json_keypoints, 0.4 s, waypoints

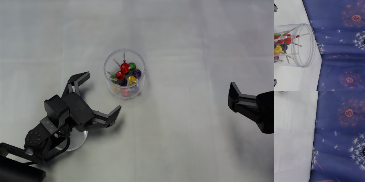R 360 -236 238, 81 8 -58, 12 -99 3, 107. L 408 64 70, 64 -75 -18, -76 -65 0, 107. Camera 157 8 862, 29 -1 -96, -5 -100 0
{"right": {"points": [262.9, -246.1, 308.1, 352.0, -173.5, 236.0, 367.7, -299.1, 240.2]}, "left": {"points": [331.5, 154.1, 90.9, 359.7, 23.1, 69.9, 456.2, 105.0, 69.9]}}

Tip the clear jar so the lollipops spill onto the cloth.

{"left": {"points": [374.4, 104.6, 70.9, 402.4, -26.5, 50.1, 499.1, 55.2, 50.2]}}
